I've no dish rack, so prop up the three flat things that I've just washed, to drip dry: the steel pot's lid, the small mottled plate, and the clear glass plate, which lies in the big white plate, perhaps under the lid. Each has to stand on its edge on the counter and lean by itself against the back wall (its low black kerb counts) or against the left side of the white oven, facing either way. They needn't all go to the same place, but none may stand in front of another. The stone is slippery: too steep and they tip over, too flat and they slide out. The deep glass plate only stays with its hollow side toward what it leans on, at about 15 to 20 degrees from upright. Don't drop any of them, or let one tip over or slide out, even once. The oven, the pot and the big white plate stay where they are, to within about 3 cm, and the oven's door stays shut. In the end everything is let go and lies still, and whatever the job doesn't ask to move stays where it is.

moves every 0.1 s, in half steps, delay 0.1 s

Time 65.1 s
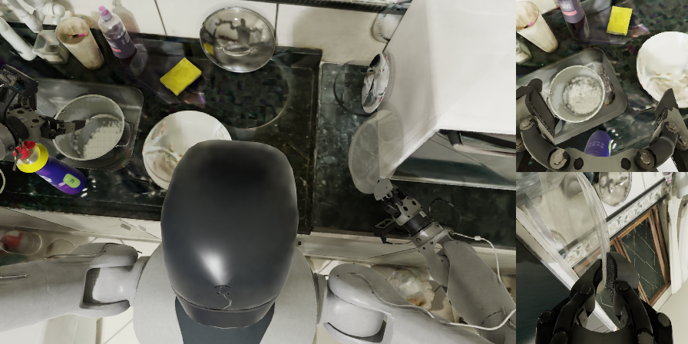C572 R578716312444512582422457454004e605647211 L387688346536559572588504452120e397611241

hold
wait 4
R500504500
R500508500502498500498
R500510500
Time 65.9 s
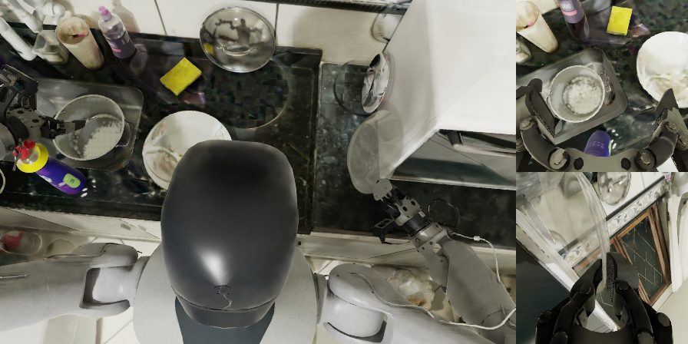C572 R577716311444511582423456453004e605647212 L387688346536559572588504452120e397611241

R502508502e506496517
R502510500e505492522
R502514500
R502516498
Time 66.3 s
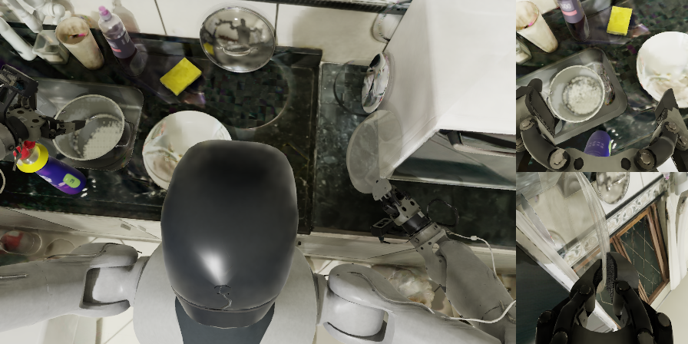C572 R577717312443509582424456452004e607647214 L387688346536559572588504452120e397611241

R500500500500500500498
R500500500
hold
hold
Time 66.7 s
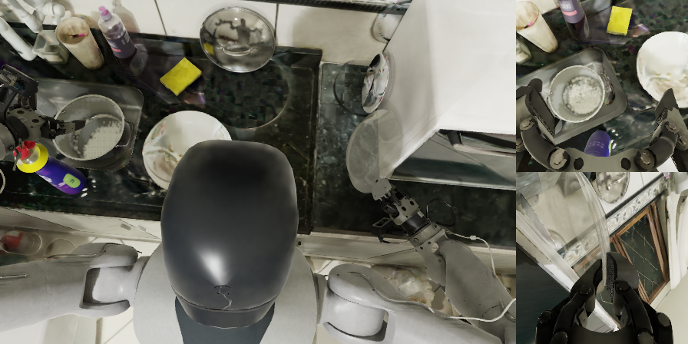C572 R577717312443509582424456452004e607647214 L387688346536559572588504452120e397611241

R504502499
R508502498
R510502498
R512502499
R512502499e502490518
R512502499e501486522
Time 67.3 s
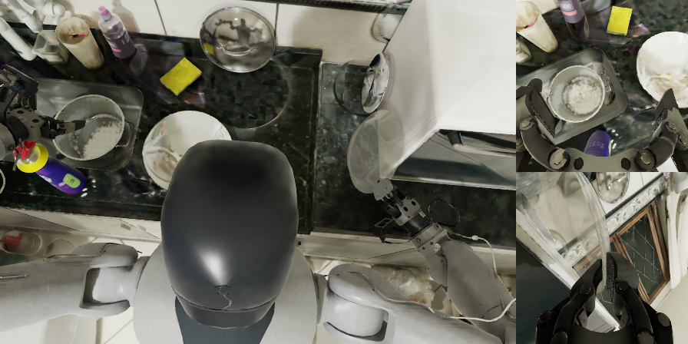C572 R579717312443508582424456452004e607647215 L387688346536559572588504452120e397611241

R512504499
R512502499
R500500500500500500498
R500500500
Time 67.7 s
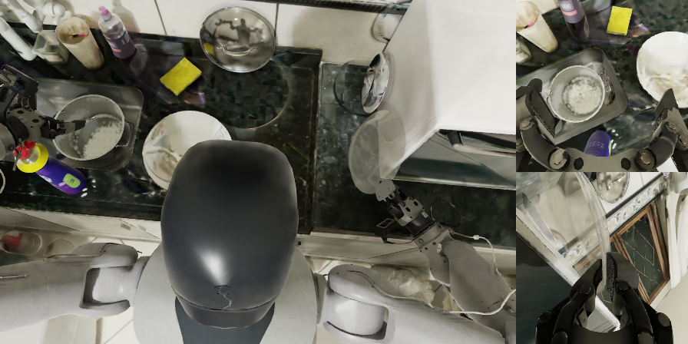C572 R579717312443509582425456452004e607646217 L387688346536559572588504452120e397611241

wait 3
R502500500500500500517
R502500500500500500517
R502504500500500498512
hold
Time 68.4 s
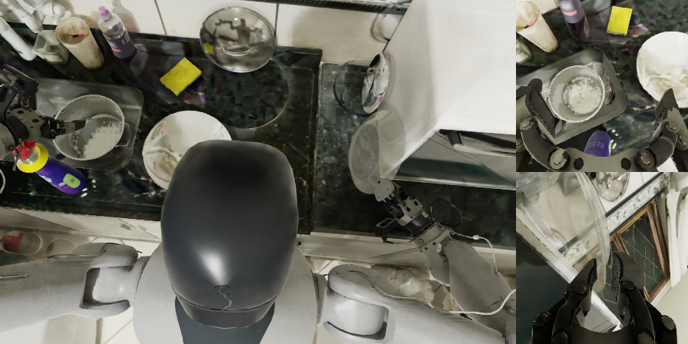C572 R580716312443508582425455452019e607646217 L387688346536559572588504452120e397611241

hold
hold
hold
R509500486
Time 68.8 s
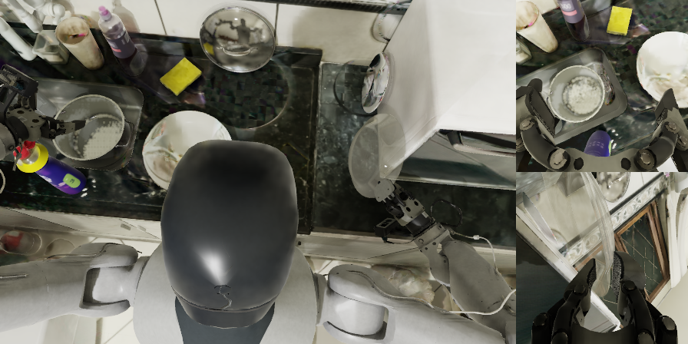C572 R580717312443508582424456452019e607645217 L387688346536559572588504452120e397611241

R517498474
R529490463500500500514
R534486458500500500514e481472498
R535486462500502498540e482470504
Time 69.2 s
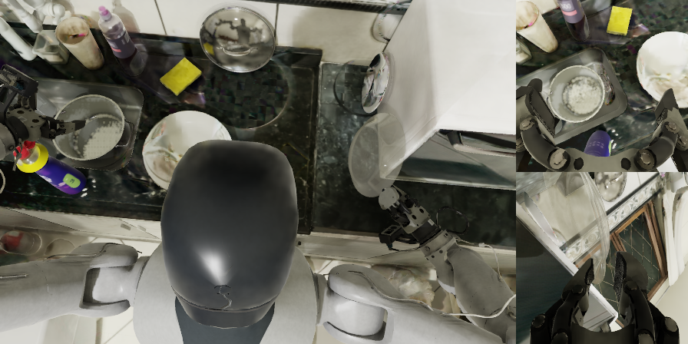C572 R583715306442507581425456451028e605644215 L387688346536559572588504452120e397611241

R527492466498502498539
R516494480498502500526
R507496494500502500508
hold
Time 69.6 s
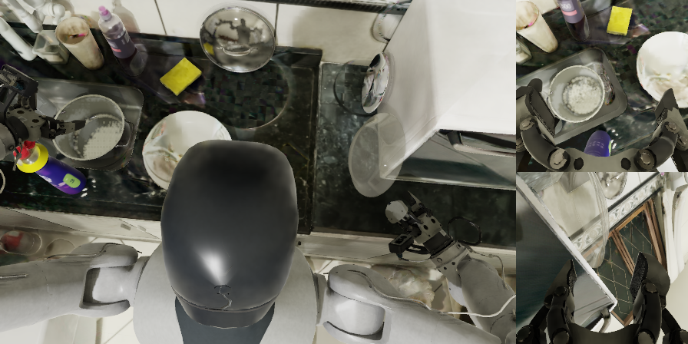C572 R587714300443508581425455452070e603641215 L387688346536559572588504452120e397611241

hold
hold
hold
hold
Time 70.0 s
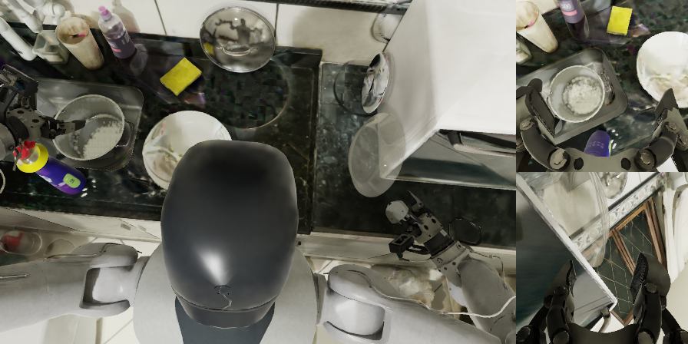C572 R588714300443508582425456452070e603641215 L387688346536559572588504452120e397611241

hold
hold
hold
hold
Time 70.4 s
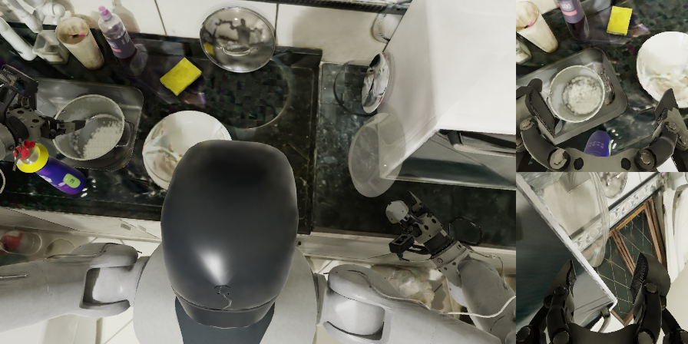C572 R588714300443508582425456452070e603640214 L387688346536559572588504452120e397611241

hold
hold
hold
hold
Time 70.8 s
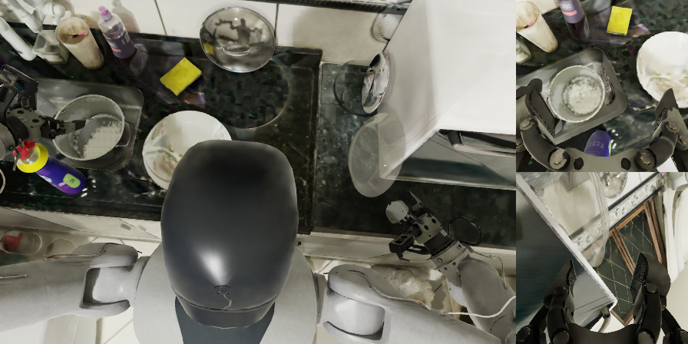C572 R588714300443508582425456452070e603640214 L387688346536559572588504452120e397611241

done
